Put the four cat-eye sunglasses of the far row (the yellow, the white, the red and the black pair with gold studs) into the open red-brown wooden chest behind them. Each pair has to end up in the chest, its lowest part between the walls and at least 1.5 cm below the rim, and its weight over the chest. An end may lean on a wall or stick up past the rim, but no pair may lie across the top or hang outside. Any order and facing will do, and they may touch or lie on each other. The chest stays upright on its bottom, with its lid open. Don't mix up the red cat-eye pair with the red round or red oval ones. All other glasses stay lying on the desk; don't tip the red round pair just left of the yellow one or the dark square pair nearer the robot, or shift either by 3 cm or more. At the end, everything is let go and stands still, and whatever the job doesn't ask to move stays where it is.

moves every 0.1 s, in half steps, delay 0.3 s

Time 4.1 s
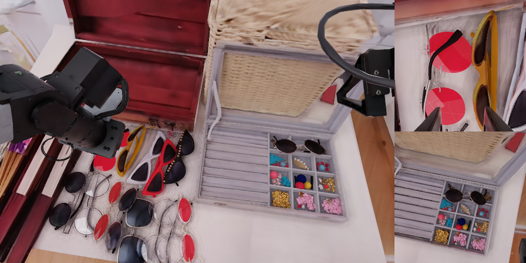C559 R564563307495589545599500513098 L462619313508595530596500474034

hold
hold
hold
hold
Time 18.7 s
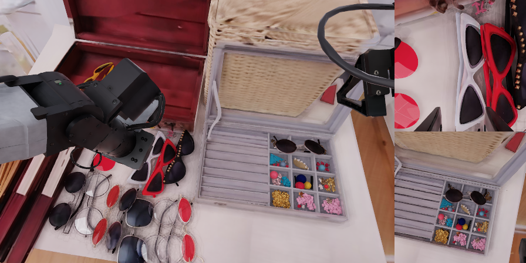C559 R564563307495589545599500513098 L476617308513595529592500461034

hold
hold
L508522506
L514546513
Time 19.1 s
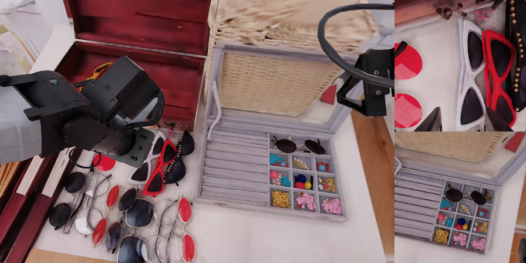C559 R564563307495589545599500513098 L476616309512594532593500463034

L512568512
L505586504491500507500
L499582497490500509500
L497570497491500507500
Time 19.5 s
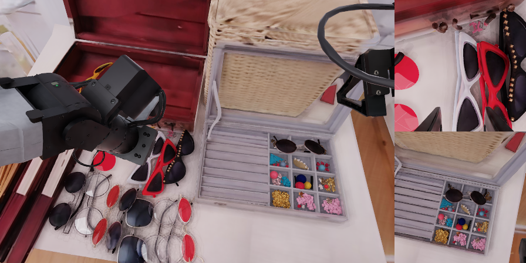C559 R564563307495589545599500513098 L479617311516592535593499463034

L495560496493500506500
L494558493492500508500
L493558491491500507500
L494552493492500508500
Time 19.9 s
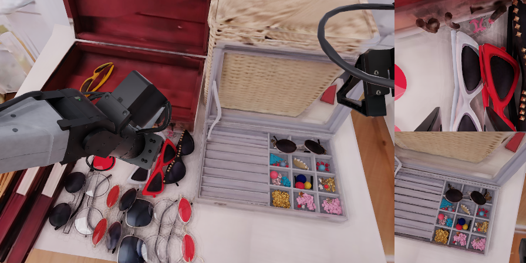C559 R564563307495589545599500513098 L480624312515593534593499463034

L494550493493500506500
L494544493493500506500
L492544492491500507500
L492546492493500506500
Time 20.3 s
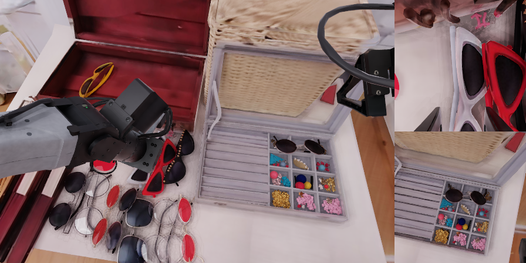C559 R564563307495589545599500513098 L480629312515593534593499463034

L494544493493500506500
L493540491492500508500
L492536492492500508500
L494532493493502506500
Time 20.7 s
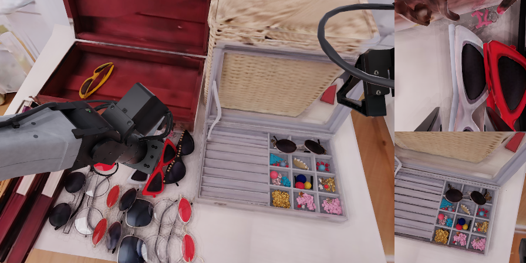C559 R564563307495589545599500513098 L480631312515593535593499463034

L494530493493502506500
L494530493493500506500
L494526493494500504500
L495514496
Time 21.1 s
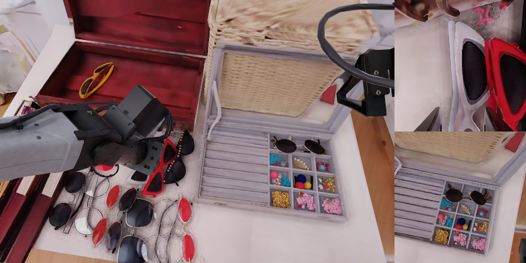C559 R564563307495589545599500513098 L480632312514593534593499463034

L499506497
hold
hold
L500500500498502499492
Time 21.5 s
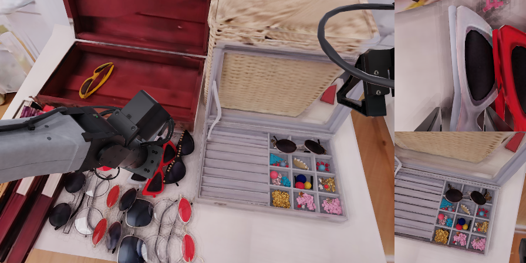C559 R564563307495589545599500513098 L479636311512594532593501463034

L500500500498502499492
L502500501498502499484
L503500499500502500484
L502500501500502500487
L502498501500500500490
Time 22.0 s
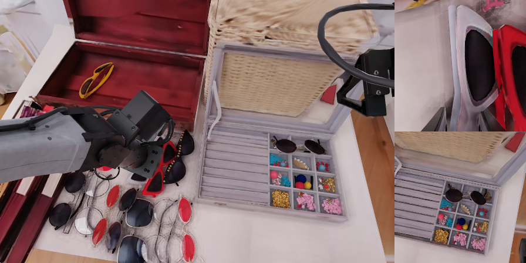C559 R564563307495589545599500513098 L479636311512594532593501463024

L502498501500500500494
L502498501500500500494
L489492500500500500494
L477486497
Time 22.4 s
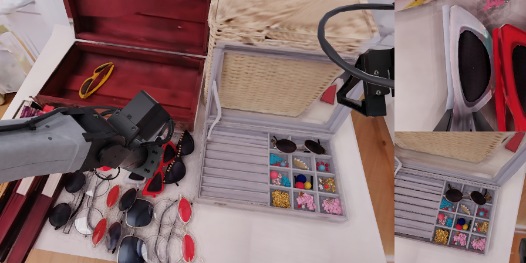C559 R564563307495589545599500513098 L479636311512594532593501463015

L478452486
L479418478
L490372487504500495490
L508338508511500489490
L523364523515500485490
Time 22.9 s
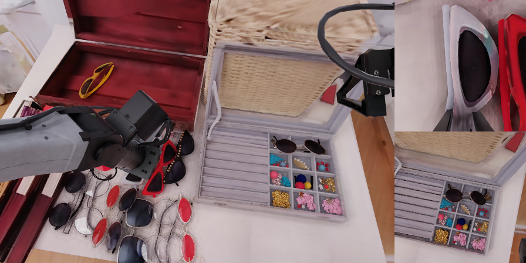C559 R564563307495589545599500513098 L476635309509595529593502463015

L522406525517500485490
L511450511510500491490
L507466505507500494490
L508464508508500492490
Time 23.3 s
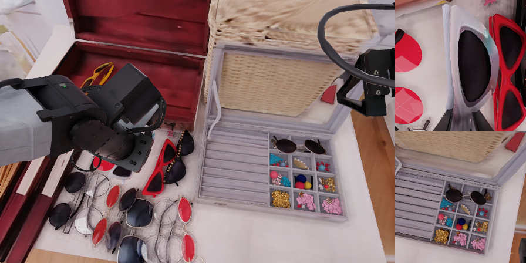C559 R564563307495589545599500513098 L475619307509596528593502462015

L508464508508500492490
L508466508508500492490
L508470508507500494490
L505482504
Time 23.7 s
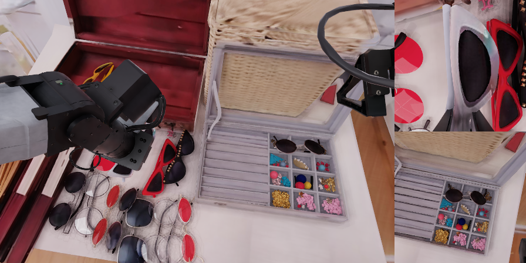C559 R564563307495589545599500513098 L475618307509595528593502462015

L501496503
hold
hold
L487502525
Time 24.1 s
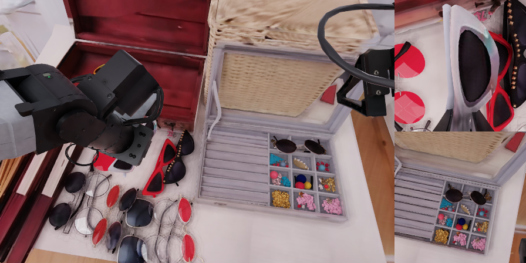C559 R564563307495589545599500513098 L476614309512594532593501462015

L476502553500498500490
L464504574
L462516579497498503490
L464530576493500506490
L464532574491502505490
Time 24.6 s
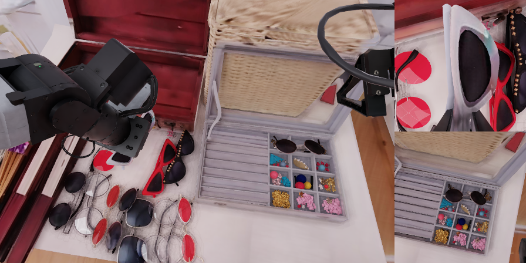C559 R564563307495589545599500513098 L475612311514594533593499463015

L464530574493502506490
L465528577494502504490
L466528575494502504490
L465530577492500503490
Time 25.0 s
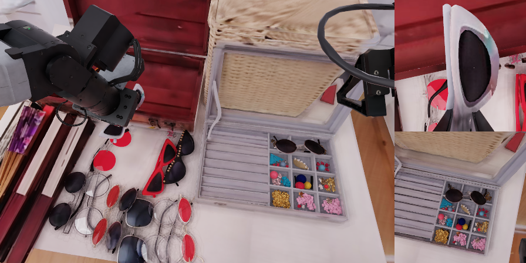C559 R564563307495589545599500513098 L468610327512593535594500467015

L464532576492500503490
L465532577493500501490
L464534576493502501490
L465534577493502501490
